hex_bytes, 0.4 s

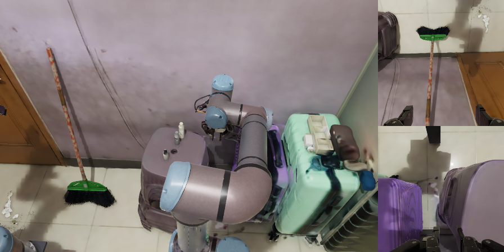R 118 1003 780, 0 100 0, -100 0 6, 27. L -691 764 705, 4 85 52, -100 0 7, 88. Camera 1717, 0 77 64, 100 0 0

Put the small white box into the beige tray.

71028977B8017F2801C26800800800800800800000
